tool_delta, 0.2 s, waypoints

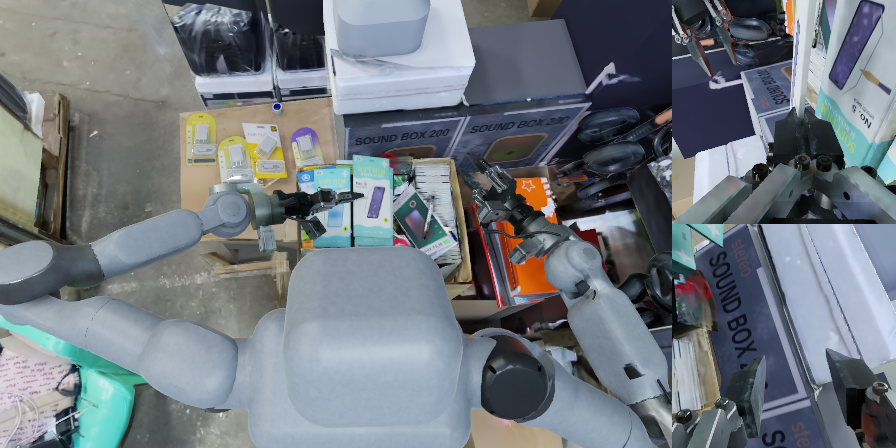R 278 936 451, -57 17 81, 19 -93 33, 43. L 51 980 396, 92 29 25, -32 94 11, 3. Camera 1316, 0 95 32, 100 0 0

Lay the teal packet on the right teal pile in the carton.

R500499500500501500501 L503500506499503502497
